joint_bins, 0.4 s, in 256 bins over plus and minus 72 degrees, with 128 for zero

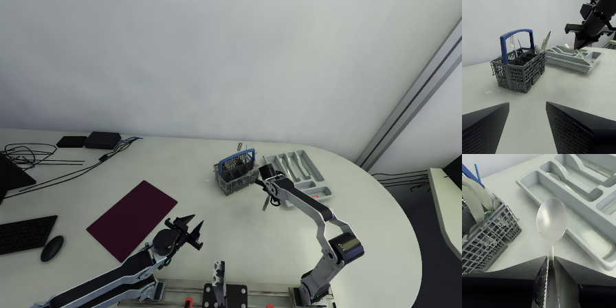R joints 24 94 67 -31 23 44, 395 -192 156, 57 -17 -81, -41 -91 -10, 7. L joints -49 33 10 3 -21 -1, 217 133 179, 83 -45 -34, -50 -86 -9, 41. Camera -111 -7 900, 70 2 -72, 4 -100 1

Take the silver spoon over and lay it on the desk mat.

145 130 133 112 139 156 0 124 138 132 130 131 128 115
